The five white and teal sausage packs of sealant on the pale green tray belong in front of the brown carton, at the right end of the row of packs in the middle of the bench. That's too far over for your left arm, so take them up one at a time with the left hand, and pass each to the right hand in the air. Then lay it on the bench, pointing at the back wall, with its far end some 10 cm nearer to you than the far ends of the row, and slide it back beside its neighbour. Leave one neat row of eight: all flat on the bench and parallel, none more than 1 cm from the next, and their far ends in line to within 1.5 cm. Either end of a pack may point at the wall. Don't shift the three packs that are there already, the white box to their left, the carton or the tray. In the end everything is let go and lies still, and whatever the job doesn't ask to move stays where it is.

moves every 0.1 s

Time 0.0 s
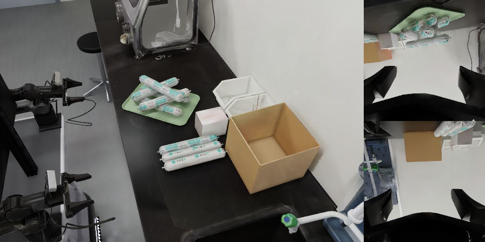C544 R424711382593507537463495593088 L379718522594521528475485596088

R501498501499499501500 L501496500501500501500
R501497503497499503500 L502492501502500503500
R503493507494497507500 L506482502504501507500
R505487511490496509500 L511471503506502510500
R508481516488493511500 L517463505507503512500
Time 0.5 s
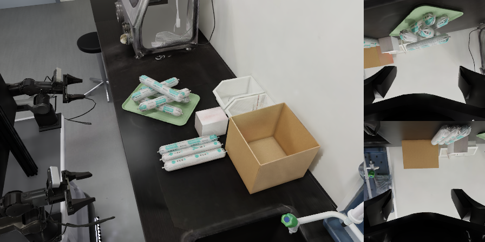C544 R425710384590517540460498592088 L381713523592528528477479595088

R509480520487492512500 L521461507509503514500
R508484516490493509500 L517471506508503511500
R509486519490492509500 L521474506508504511500
R511487522489490509500 L526475507507505512500
R510488520491491508500 L524478507506505511500
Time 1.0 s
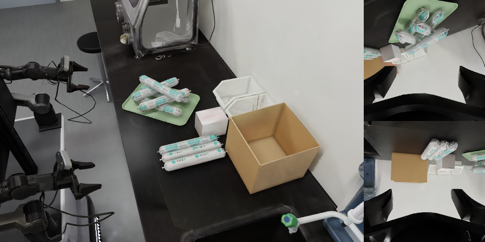C544 R428705392581537546449504586088 L389701526587541528486466593088

R510488524492489508500 L527479508506505510500
R511488527493487508500 L531480510506506511500
R511488525494488507500 L529482508505505510500
R511489529494487507500 L531484509505506510500
R511490532495486508500 L534486511505506510500
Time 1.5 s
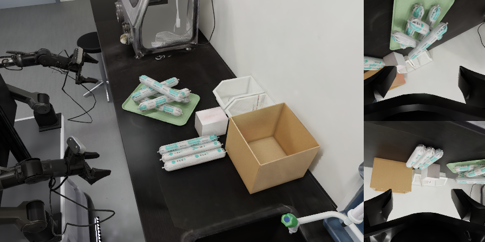C544 R433702402568551553435506576088 L402694531581552525499457591088

R510491530496487507500 L531488509505506509500
R509491533497485506500 L533491510504506508500
R509492537497483507500 L535494511503506509500
R507492535498484506500 L531493510504506507500
R506492537500483506500 L531494510503507507488
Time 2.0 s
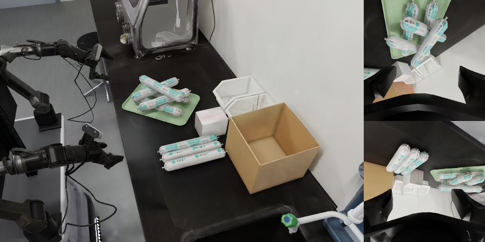C544 R439702415551561560422505562088 L417695536574563522514453587085

R505492541501481506500 L533496510503508507488
R503490538502482505500 L529496509503507506494
R501490540503481505479 L529498508502507506500
R501491542504480505479 L530499509502507506500
R498490539505481505490 L526498507502507505500
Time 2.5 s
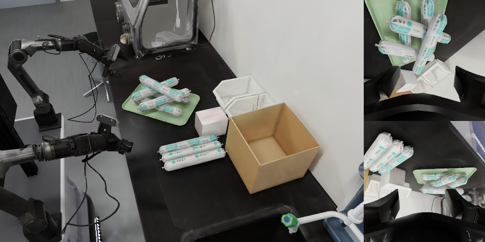C544 R446703430533565569410501543068 L432699543567572518529452583077

R497489541506480504500 L526500507502508504500
R497488544508478504500 L527502508502508504500
R494486540508480504500 L523499506501507503500
R493486540510479503500 L522501506501508504500
R492484541512478503500 L523502506501508504500
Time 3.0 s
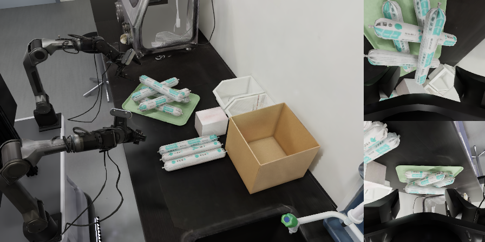C544 R452707444516563576403496523068 L444708548561578513542454578077

R490482538512479503500 L520499504501508503500
R488481535513480502500 L517499502500507502500
R485479531513481502500 L513497501500507501500
R484477528513482502500 L511494500500506500500
R482474525513484502500 L508490499499505500500
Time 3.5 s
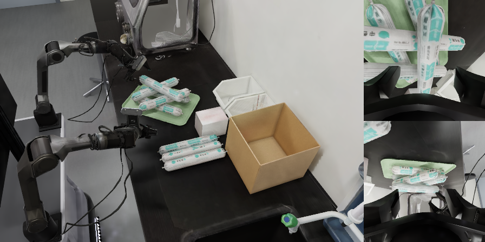C544 R457713456502558581400494507068 L453719553555583509553456573077

R479469518512487502500 L503482496499503498500
R478468514511488502500 L500479495499503498500
R479468512511489502500 L500478494499503498500
R479469511510490502500 L500479494499502498500
R478468511510490502500 L499479494499502497500
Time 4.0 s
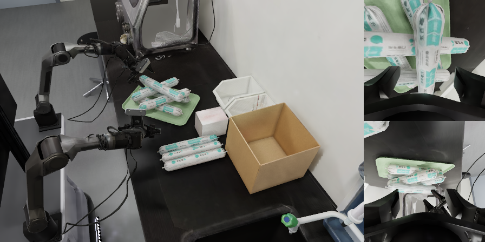C544 R459716459498557582400494502068 L456724554553584508556458571077

R478467511510490502500 L498478494499502497500
R478466511511490502500 L499477494499502497500
R478466511511490502500 L500476495499502497500
R477464509511490502500 L498474494498501496500
R476461508510490502500 L496471493498501496500
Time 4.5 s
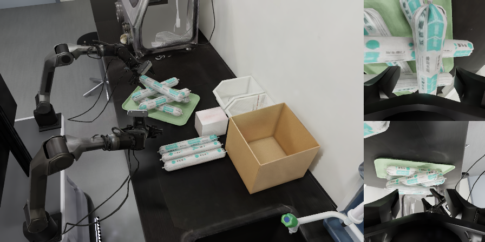C544 R460719461497556583400494500068 L457727555552585507558459570077

R475459506510491502500 L496469492499501496500
R475459505510491502500 L496469492499501496500
R474460505510492502500 L495469492499501496500
R474459505510492502500 L495469491499501496500
R476463504508492502500 L496470493499501496500
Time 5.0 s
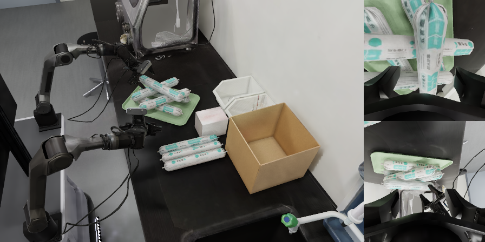C544 R459714463495552585400494498068 L457725554552585506558459571077

R480473502506493502500 L497475495500501496500
R485485501503494502500 L499484497
R490494500502497502500 L499494499
R495499500
R498501500
